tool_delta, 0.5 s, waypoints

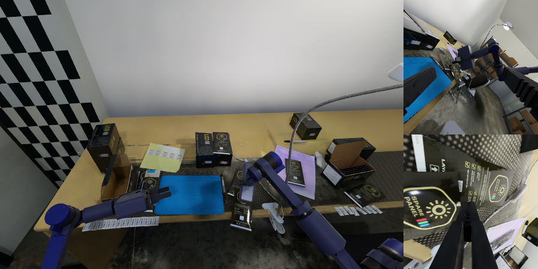R 201 698 465, 11 89 43, 23 -45 86, 0. L -121 539 337, 94 0 33, 24 -70 -67, 82. Base. Camera 744, 0 64 77, 100 -1 0

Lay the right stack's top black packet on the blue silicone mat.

R500511475499500500500 L500500500 B500500500
